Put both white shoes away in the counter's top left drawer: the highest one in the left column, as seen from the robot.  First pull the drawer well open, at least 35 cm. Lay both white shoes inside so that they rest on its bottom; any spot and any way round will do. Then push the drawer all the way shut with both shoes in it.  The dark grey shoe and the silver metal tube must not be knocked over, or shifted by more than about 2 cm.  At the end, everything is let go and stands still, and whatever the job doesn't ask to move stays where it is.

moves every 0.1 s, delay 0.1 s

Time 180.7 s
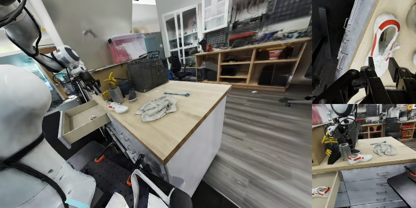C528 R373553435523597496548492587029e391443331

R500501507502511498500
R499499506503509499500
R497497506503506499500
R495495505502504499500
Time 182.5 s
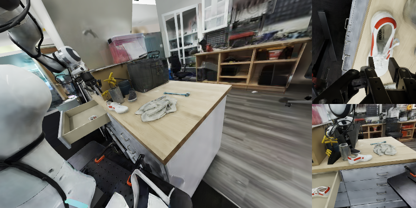C528 R373554435526596491558492581029e389447335

R498537517488500496500
R499542519487500495500
R502542518487500496500
R503542517489500497500
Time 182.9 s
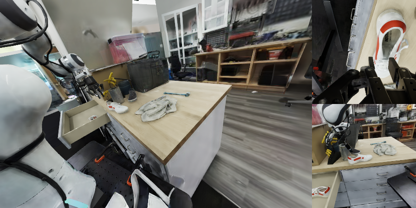C528 R373564437531593479559498581029e385458343

R505539513492500498500
R506535509494500500500
R507531504497500501500
R509529500
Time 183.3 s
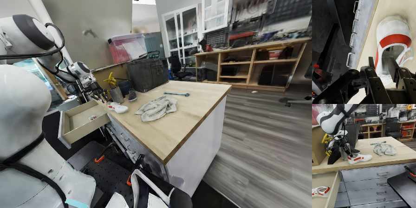C528 R374576439534590473560502580029e383470349

R510527498
R510528497
R509527496500499503500
R509525495500499503500
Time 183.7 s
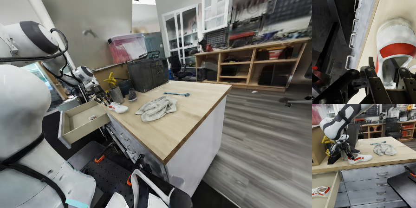C528 R377583437534590472560502580029e383473351

R506518496500499503500e500498499
R503511498501498503500e500497499
R503506500501498503500
R502503500501498502500
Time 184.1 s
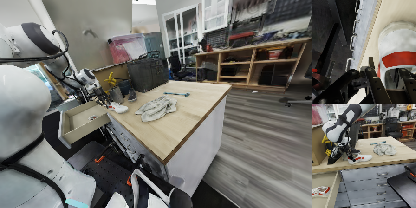C528 R378587436533590471561503580029e383474351

R502502500501498501471
R502502500501498501471
R502501499501498501474
R501501497500499501483
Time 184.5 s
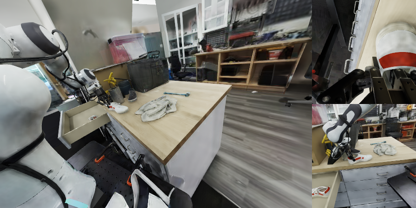C528 R378587437533590472560503580007e383473351

R500501497500499501492
R501501497500500500494
R501501498500500500495
R501500498500500500495
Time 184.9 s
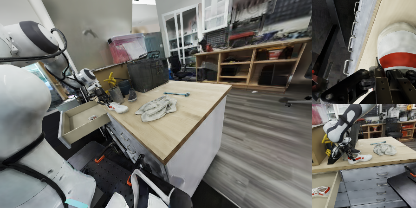C528 R378587437532591473559503581005e383473351

R501500498
R501500498
R501500498
R501501498
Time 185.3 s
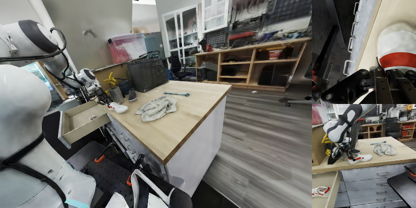C528 R378587437532591473559503581005e383472351

R501491498
R501482497
R501467496
R500452496
R499434497498499501495
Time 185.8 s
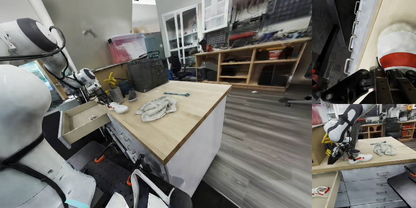C528 R378585436532591473559504581005e384469349

R499422495497498501495
R500415495496497501495
R500413495496496501495
R500416495496496501495
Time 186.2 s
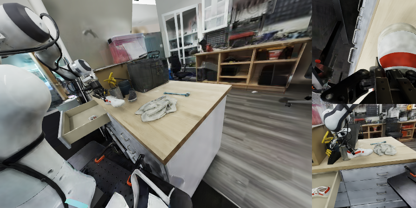C528 R378565434530591471557507582005e386461346

R500418497496496501495
R500440500498497500495
R501461503
R501478505
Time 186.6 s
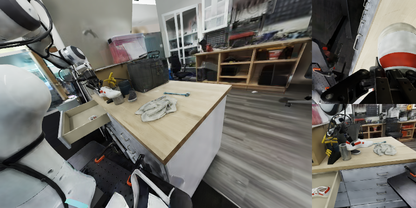C528 R377548432528591469555511583005e388455342

R502487505
R502489505
R501489506
R501489507
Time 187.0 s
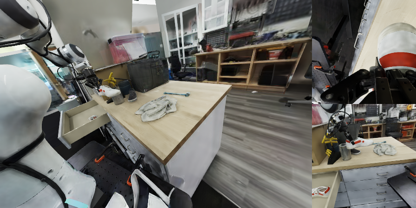C528 R378547431529590468555512583005e388454341

R500491508
R500494508
R500498507
R500501504
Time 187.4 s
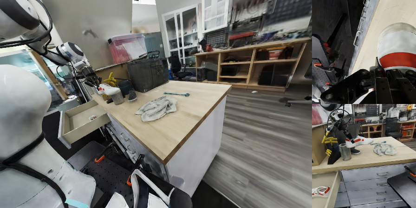C528 R378544433530590469554510583005e388455342

R500502502
hold
hold
hold
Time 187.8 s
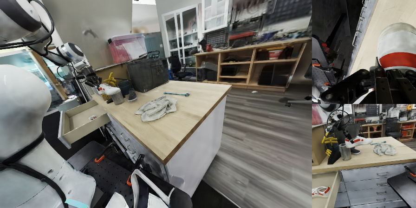C528 R378545434531590469554510583005e388456342

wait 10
R493492495500492502495
R486486492501484503495
R481483489502478504495
R479482487503475504495
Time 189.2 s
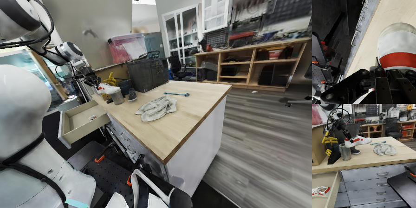C528 R375542433531591472545512589005e388453340

R479486485503473504495
R481489484503472504495
R484493484502472503495
R485496485502472503495
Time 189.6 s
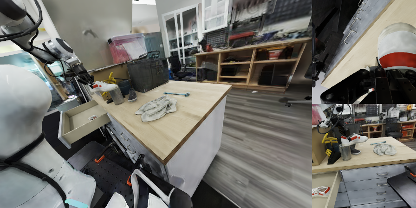C528 R368537431534592482519512598005e388447334

R486498486502472503495
R486499487502471503495
R487499487501471502495
R487499488501471502495
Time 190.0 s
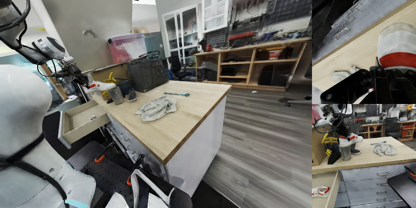C528 R362535427535593493487512598005e389441327

R487500488501472502495
R486501489502472502495
R486502489502472501495
R486502489502471501495
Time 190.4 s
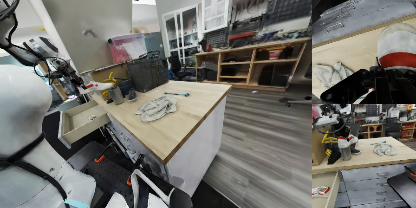C528 R358535425535594501463512592005e390437323

R486502489502471501495
R486502490501471502495
R487501490501472502495
R486501491501472502495
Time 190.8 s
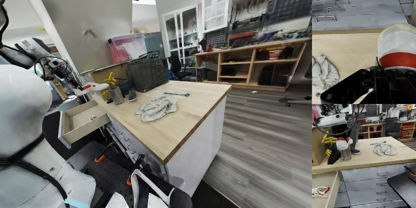C528 R353535423533594511438513578005e391434319

R485502492502472502495
R484503492502472501495
R483504493502471501495
R482504493502471501495
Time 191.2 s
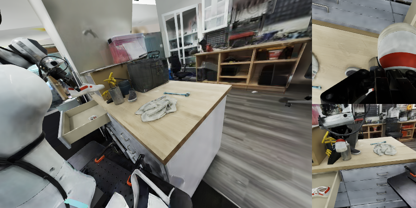C528 R348536421528594519419513558005e393432315

R480505495502472502495
R479505496502472502495
R477506498502472502495
R476507499502472502495
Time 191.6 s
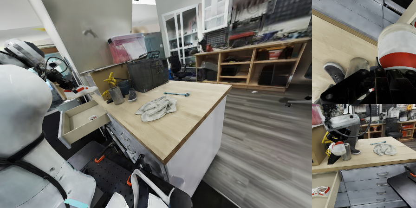C528 R341538420521594526406512532005e393431313

R474509501502472501495
R473510503502472501495
R469513506503472502495
R466517510503472502495
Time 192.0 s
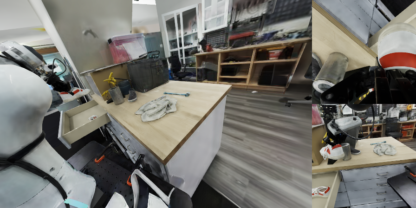C528 R331540419512594532401512501005e392432314

R462522514503473502495
R458526517503473502495
R467522517502481503495
R465522521503483503495
